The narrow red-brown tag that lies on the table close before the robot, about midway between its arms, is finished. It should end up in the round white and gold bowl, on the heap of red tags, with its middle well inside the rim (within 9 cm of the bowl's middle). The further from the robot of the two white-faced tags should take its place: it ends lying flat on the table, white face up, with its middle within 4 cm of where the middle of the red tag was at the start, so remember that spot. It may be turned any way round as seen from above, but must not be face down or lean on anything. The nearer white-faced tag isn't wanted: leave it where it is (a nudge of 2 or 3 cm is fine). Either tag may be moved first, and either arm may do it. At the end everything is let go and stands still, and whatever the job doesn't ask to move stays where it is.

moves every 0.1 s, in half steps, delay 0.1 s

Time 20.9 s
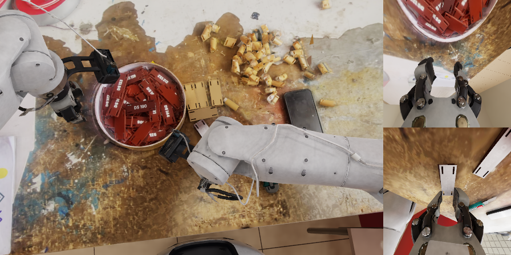C572 R514697281500600499557501582026e590619268 L438666314500600499544499410046e411585243

R501504506
R497498506
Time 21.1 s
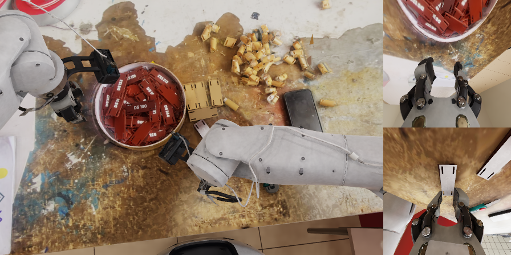C572 R515698282500600500557500582026e589617269 L438666314500600499544499410046e411585243

R496498502
R496496502
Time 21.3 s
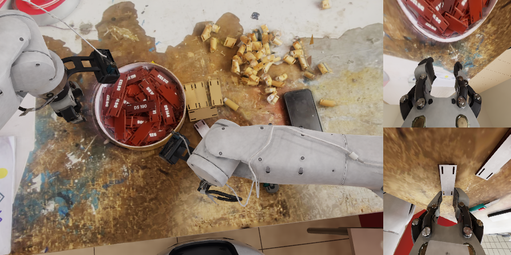C572 R514698282500600500556500583026e589616269 L438666314500600499544499410046e411585243

R496496502
R496496502
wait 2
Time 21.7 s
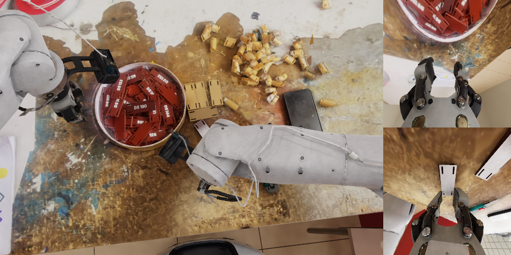C572 R514698282500600500556500583026e589616269 L438666314500600499544499410046e411585243

hold
hold
R500500500500500500520
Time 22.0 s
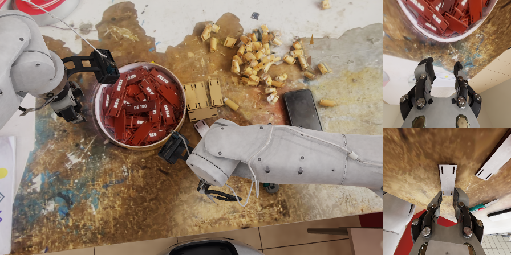C572 R514698282500600500556500583026e589616269 L438666314500600499544499410046e411585243

R500500500500500500520
R500498500500500500517
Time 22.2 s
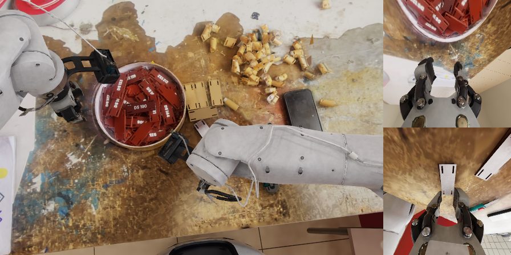C572 R514698282500600500556500583042e589616269 L438666314500600499544499410046e411585243

R500496500e493470505
R502482500e495456508
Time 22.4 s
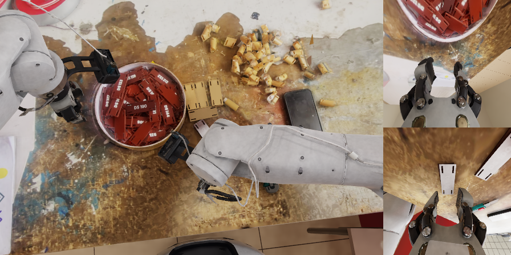C572 R513697281499600499557501582045e589614270 L438666314500600499544499410046e411585243

R506466505
R513436507
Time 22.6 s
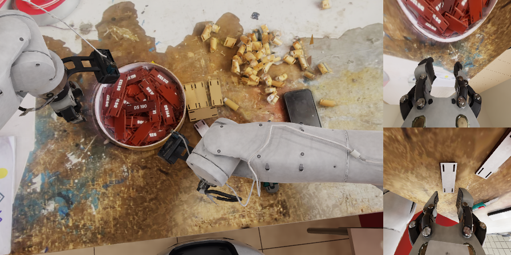C572 R514694282500600500556500583045e589610270 L438666314500600499544499410046e411585243

R523414508
R540412520e543430492
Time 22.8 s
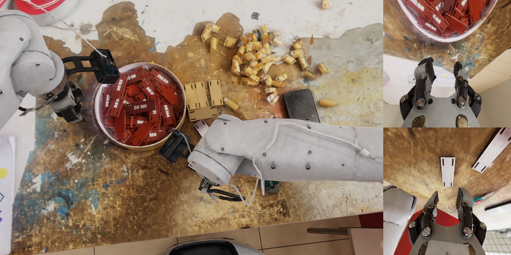C572 R516686282500600500556500583045e592605270 L438666314500600499544499410046e411585243

R556420523e552428484
R570442530
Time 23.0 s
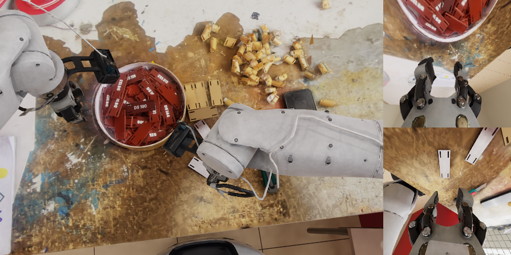C572 R521678284500600499556501583045e596599268 L438666314500600499544499410046e411585243

R572462526
R553482515
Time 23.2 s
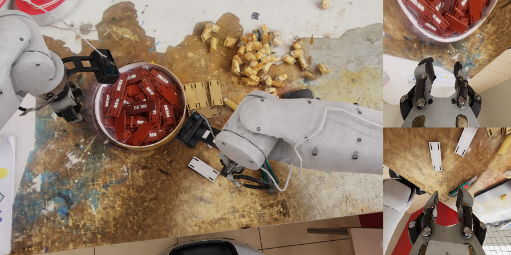C572 R528674287500600500556500583045e602596266 L438666314500600499544499410046e411585243

R531490509e517464487
R514498503e503468494
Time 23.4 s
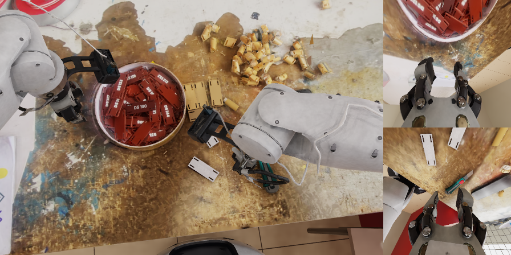C572 R531673287499600499556501583045e604593265 L438666314500600499544499410046e411585243

R509498507
hold
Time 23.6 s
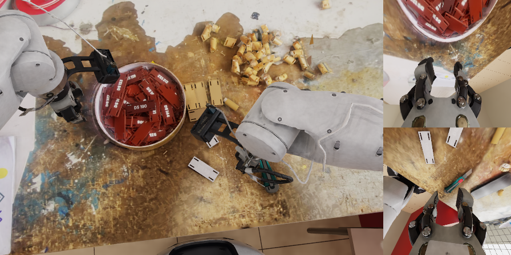C572 R532673288500600500557500582045e605591264 L438666314500600499544499410046e411585243

hold
hold
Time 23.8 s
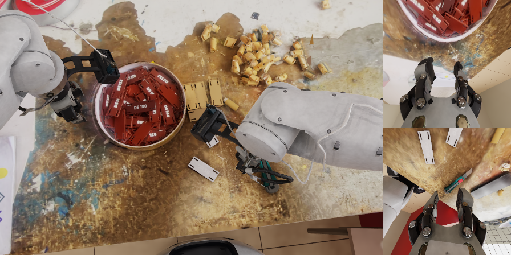C572 R532673288500600500557500583045e605591264 L438666314500600499544499410046e411585243

hold
hold
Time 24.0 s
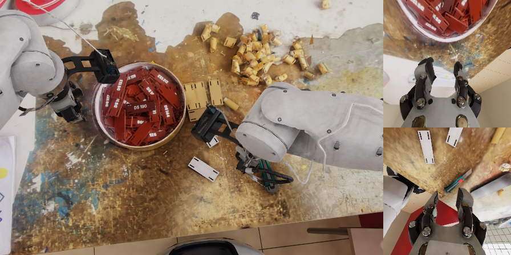C572 R532673288500600500556500583045e605591264 L438666314500600499544499410046e411585243

hold
hold
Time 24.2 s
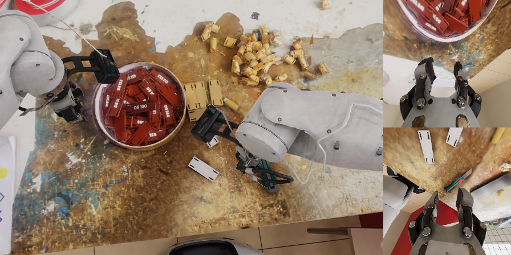C572 R532673288500600500556500583045e605591264 L438666314500600499544499410046e411585243

hold
hold
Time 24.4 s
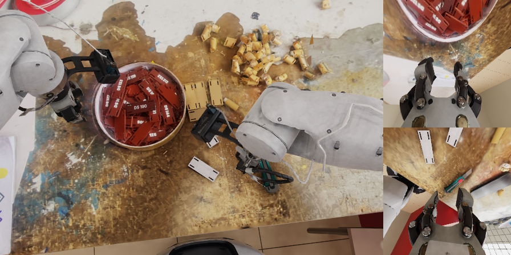C572 R532673288500600500556500583045e605591264 L438666314500600499544499410046e411585243

hold
hold
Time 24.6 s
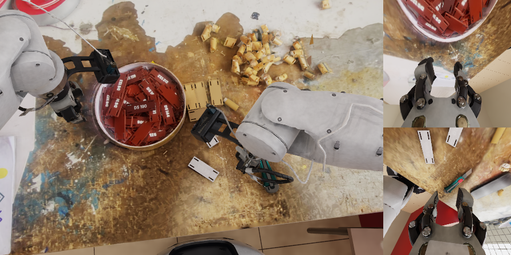C572 R532673288500600500556500583045e605591264 L438666314500600499544499410046e411585243

hold
hold
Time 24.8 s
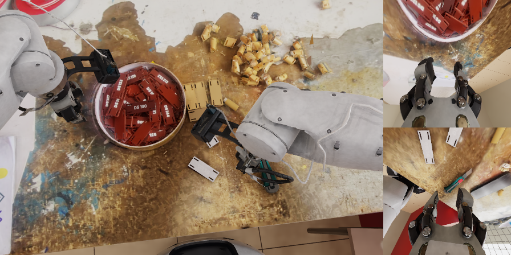C572 R532673288500600500556500583045e605591264 L438666314500600499544499410046e411585243

done
